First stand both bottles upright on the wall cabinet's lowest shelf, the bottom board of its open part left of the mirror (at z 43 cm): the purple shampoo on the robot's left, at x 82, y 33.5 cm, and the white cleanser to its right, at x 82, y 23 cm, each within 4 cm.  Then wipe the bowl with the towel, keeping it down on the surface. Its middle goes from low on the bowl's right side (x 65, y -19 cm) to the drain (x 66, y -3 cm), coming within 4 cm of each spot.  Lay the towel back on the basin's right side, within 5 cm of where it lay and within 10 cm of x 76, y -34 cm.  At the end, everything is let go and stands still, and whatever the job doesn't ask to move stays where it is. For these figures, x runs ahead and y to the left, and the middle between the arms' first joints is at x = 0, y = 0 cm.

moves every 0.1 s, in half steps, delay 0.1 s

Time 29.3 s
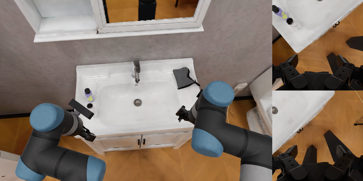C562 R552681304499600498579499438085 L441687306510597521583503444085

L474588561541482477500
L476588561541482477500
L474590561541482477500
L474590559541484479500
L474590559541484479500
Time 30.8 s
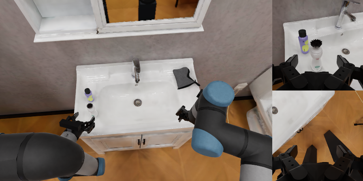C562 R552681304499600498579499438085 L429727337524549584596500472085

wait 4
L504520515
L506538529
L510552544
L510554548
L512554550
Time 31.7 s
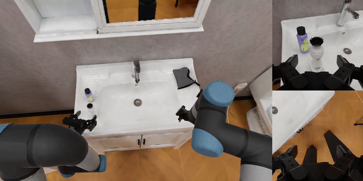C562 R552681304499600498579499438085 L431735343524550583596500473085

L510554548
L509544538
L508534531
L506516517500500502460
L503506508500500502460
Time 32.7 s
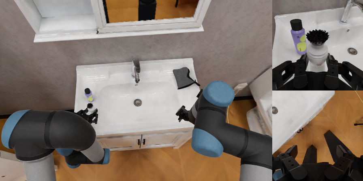C562 R552681304499600498579499438085 L433744352524550583596500473038

L500500500500500500462
L500500500500500500462
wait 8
L500468502
L500436502
L500392512500496500490
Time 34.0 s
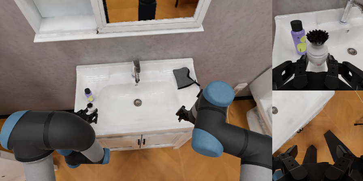C562 R552681304499600498579499438085 L433739352524550583596500473038

L500374518
L500358532500490500490
L501358538502490500490
L502358545502486500490
L500356544502488500490
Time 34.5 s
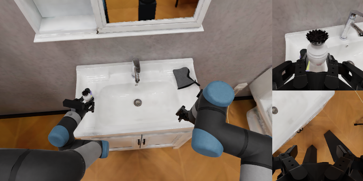C562 R552681304499600498579499438085 L432710359518550584598500479038

L502356547500488500490
L502356547502488500490
L502356547502488500490
L502356545502486500490
L502354545500488500490
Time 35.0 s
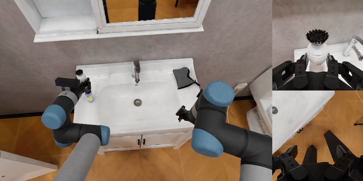C562 R552681304499600498579499438085 L432681368510550586599500488038

L502354545502488500490
L502354547502488500490
L502356545502488500490
L502356545500488500490
L502358543500488500490
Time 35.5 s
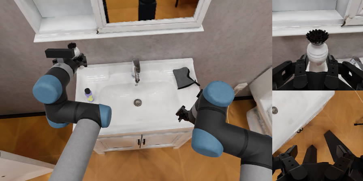C562 R552681304499600498579499438085 L432646379501551586600500499038

L503372539502488500490
L503386535502490500490
L503416527502492500490
L503436521
L503468510
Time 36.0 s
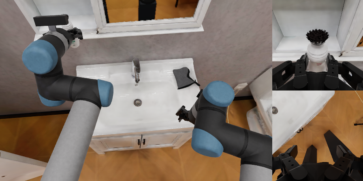C562 R552681304499600498579499438085 L432624386494550586600500506038

L503484504
hold
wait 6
L498500528
L496500558
L492502594
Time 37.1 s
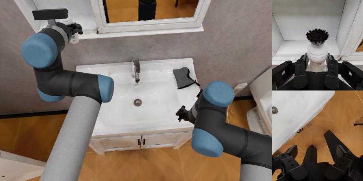C562 R552681304499600498579499438085 L432621390494550586600500507038

L491504610
L489506612
L490504604
L492510576
L495518556
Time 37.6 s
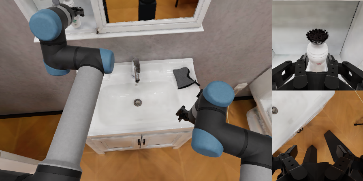C562 R552681304499600498579499438085 L431621415494550587600500507038

L496528528
L496530516
L496522503
L496512501
L496506501
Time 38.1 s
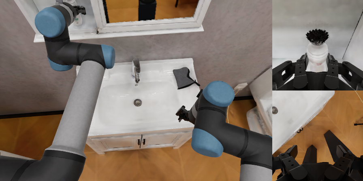C562 R552681304499600498579499438085 L431625418494550587600500507038

L498508502
L498506502
L498506502
L498506502
L498506500
L498506500498500500524
L498506500498500500524
L498506502498500500524
L498506502500498500517
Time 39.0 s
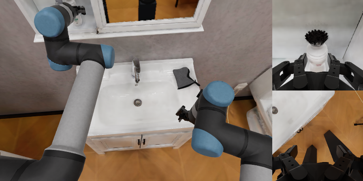C562 R552681304499600498579499438085 L430625418494550586600500507058

hold
hold
hold
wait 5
L503496474
L505496448
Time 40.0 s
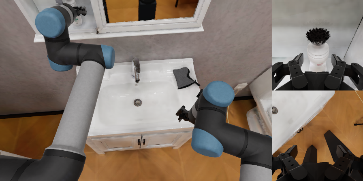C562 R552681304499600498579499438085 L430626418494550586600500507062

L507496414
L507494398
L509494390
L508494394
L505496414
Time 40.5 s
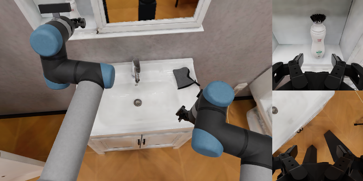C562 R552681304499600498579499438085 L432625398494550586600500507062

L505496430
L503498462
L502500482
hold
hold
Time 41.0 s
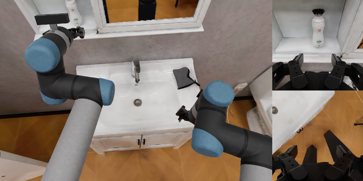C562 R552681304499600498579499438085 L432625387494550586600500507062

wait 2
L497524492500500500523
L496550485500500500523
L493586475500500500521
L492602471500500500508
L489622464
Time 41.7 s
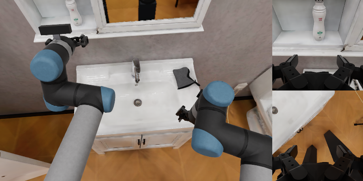C562 R552681304499600498579499438085 L432638384494550586600500508085

L487628462
L487634460
L487636462
L487636464
L487638464
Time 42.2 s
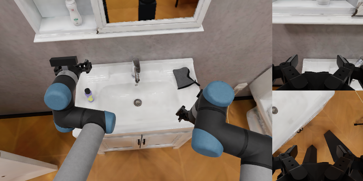C562 R552681304499600498579499438085 L429668375494550587600500508085

L487638464
L488640466
L488640470
L490642472
L489642476
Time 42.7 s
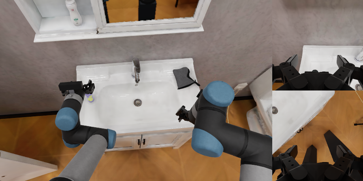C562 R552681304499600498579499438085 L427699367494549587600500508085

L489642478
L490628483
L492616487
L493586491
L495566493
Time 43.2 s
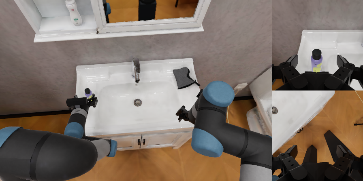C562 R552681304499600498579499438085 L425724364494549587600500508085

L497532496
L496516497
L498504500
L498504500
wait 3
L498520516
L498536532
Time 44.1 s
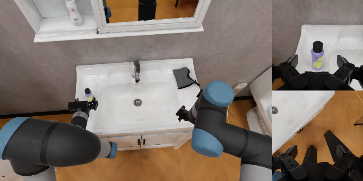C562 R552681304499600498579499438085 L425730364494550586600500508085

L496552546
L496554548
L495554550
L498552548
L497542540
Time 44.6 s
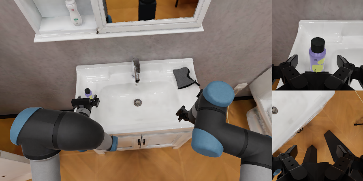C562 R552681304499600498579499438085 L424743375494550586600500508085

L498534532
L498516516500500500460
L499506508500502500460
L500500500500500500460
L500500502500500500460
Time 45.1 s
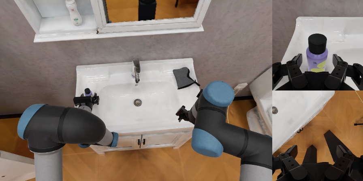C562 R552681304499600498579499438085 L424747378494550586600500507051

L500500500500500500460
L500500500500500500460
L500500500500500500460
L500500500500500500460
L500500500500500500460
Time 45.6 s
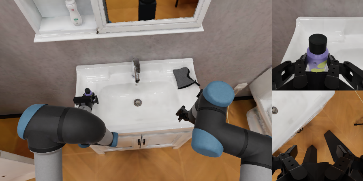C562 R552681304499600498579499438085 L424747378494550586600500507040

hold
hold
hold
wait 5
L500466500
L500432500
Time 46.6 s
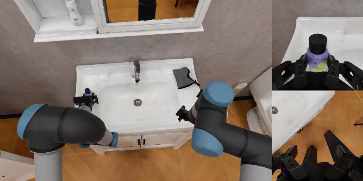C562 R552681304499600498579499438085 L424746378494550586600500507039

L496384501
L492364501
L486348502
L482346502
L480344501
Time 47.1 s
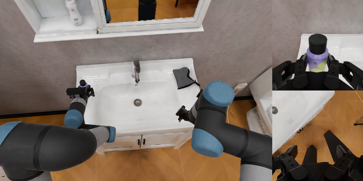C562 R552681304499600498579499438085 L422720379494550586600500507039

L480342501
L479344503
L479342507
L479342509
L479340509
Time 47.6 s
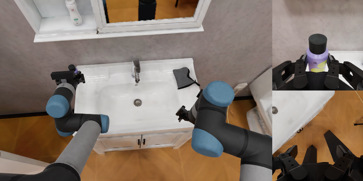C562 R552681304499600498579499438085 L418683380494551586600500507039

L479342509
L478340511
L478342513
L478342513
L478350513
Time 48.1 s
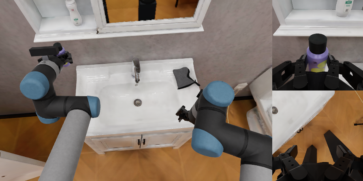C562 R552681304499600498579499438085 L414651382494551586600500507039

L480356512
L483382510
L487404506
L492448503
L494474499
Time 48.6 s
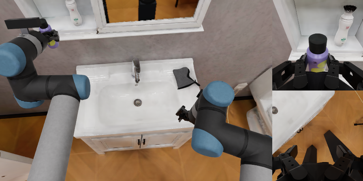C562 R552681304499600498579499438085 L410624385494550586600500507039

L496494497
L496494497
L498494498
L498494498
L498496500
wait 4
L498500528
L497500556
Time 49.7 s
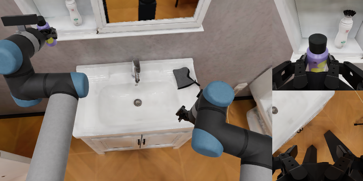C562 R552681304499600498579499438085 L410623386494550586600500507039

L494502594
L491504610
L491506614
L492508604
L494514578
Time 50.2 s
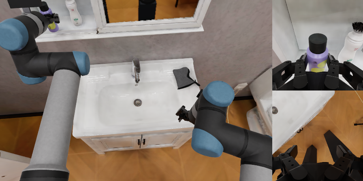C562 R552681304499600498579499438085 L408623409494550587600500507039

L497520556
L498530528
L500532516
L499524506
L499516504
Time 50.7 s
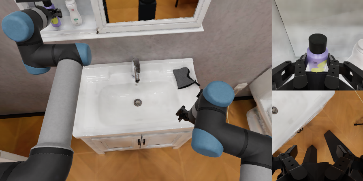C562 R552681304499600498579499438085 L408627416494550587600500507039

L500510502
L500508502
L500508502
L500510502
L500506500
L500506500
L500506500
R507512523502494498500 L500504500498500500522
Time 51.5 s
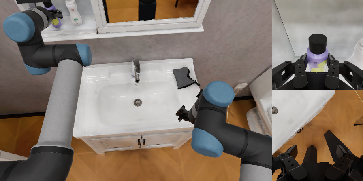C562 R552681304499600498579499438085 L408628416494550587600500507039

R512526544502488498500 L500504500498500500522
R522546576504480497500 L500504500498500500522
R526556590505474495500 L500504500500500500515
R530566609507470493500 L501502474
R531570615505468493500 L505500450
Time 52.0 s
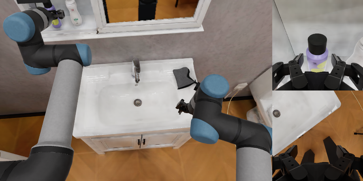C562 R557690321503600502587499451085 L408629416494550586600500507061

R533572619507466493500 L507494414
R535572620507466493500 L509490398
R533570619507466493500 L509488390
R534570622507468493500 L508488394
R532570621507468493500 L508488412
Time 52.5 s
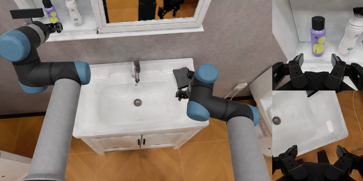C562 R564705346507599508596496473085 L409629396494551586600500507061

R534572622507468493500 L507488428
R533574619507466493500 L507490463
R533578617507466493500 L504490482
R531584613507468495500 L502494498
R529586613507470495500 L502494498
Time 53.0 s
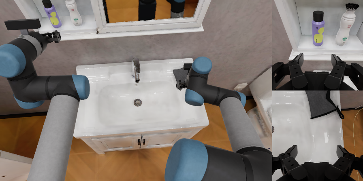C562 R572724375509598517600491501085 L410628385494551586600500507061

R525584600507474495500 L502494498
R524578590505476495500 L502496498
R518562565504482497500
R514548550502486498500
R505526523502494498500
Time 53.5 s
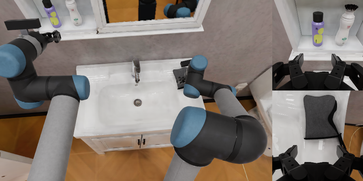C562 R577739393509597522598487517085 L410627385494550586600500507061

R505512511
hold
hold
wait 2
R495512522500500498500
R491524541501500494500
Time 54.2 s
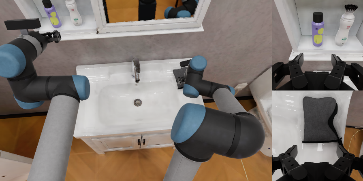C562 R577741395509597523597486518085 L410627385494550586600500507061

R483538564503502490500
R482544572504502488500
R485548565503502490500
R491548551501500492500
R498548534
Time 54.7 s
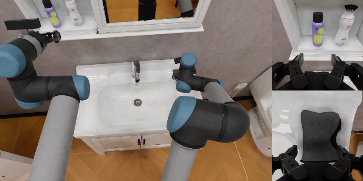C562 R574751409517595525596479517085 L410627385494550586600500507061

R500548528
R504542517
R504536513
R501520506
R500510502
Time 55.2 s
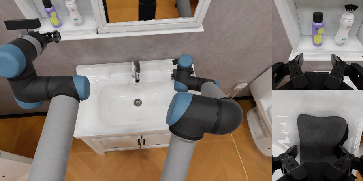C562 R575759414517595525596478517085 L410627385494550586600500507061

hold
hold
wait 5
R500500500500500498460
R500500500500500498460
R500502500500500498460
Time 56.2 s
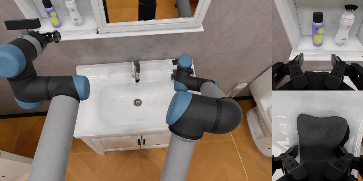C562 R575759414518595525596478517075 L410627385494550586600500507061

R500502500500500500460
R500502498500500500460
R498502498500500500460
R500502500500500500460
hold
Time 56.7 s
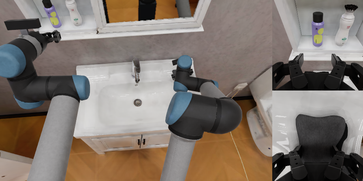C562 R575759414518595525596477517059 L410627385494550586600500507061

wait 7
R488474486
R477446475500502500490
R441454444498506500490
R413480424498510498490
R389508407498512498490
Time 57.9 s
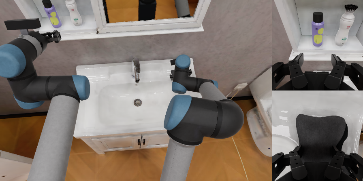C562 R566754405519595523596477514059 L410627385494550586600500507061

R387514408500512498490
R392542419500510498490
R399564428500508498490
R420590451
R438604468
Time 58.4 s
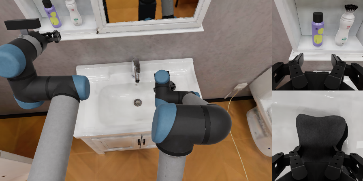C562 R542766386522595521597476507059 L410627385494550586600500507061

R460596485
R471578488
R485554494
R490544499
R496534501
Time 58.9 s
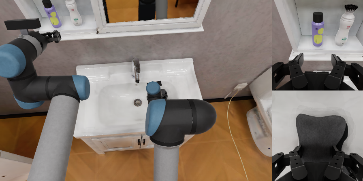C562 R536784383522595520597476507059 L410627385494550586600500507061

R497532504
R499518504
R499506504
hold
hold
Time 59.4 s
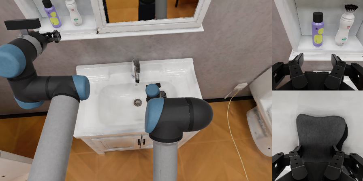C562 R536788384522595521597476507059 L410627385494550586600500507061

R492502501500502502490
R482506502497502506490
R468510500496500512490
R462514499494500517490
R452514496493500521490
R446516495491502521490
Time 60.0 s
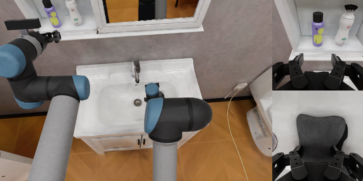C562 R529789383513598518599486507059 L410627385494550586600500507061

R442514494493500519490
R442514496494500515490
R440512494494500513490
R440512494492500511490
R439510492494500511490
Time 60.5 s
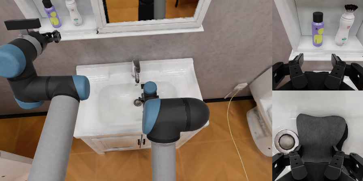C562 R518791383502599514600497507059 L410627385494550586600500507061

R439510492494500511490
R439508492497500510490
R438508494497500508490
R439506492497500506490
R439506492497500506490
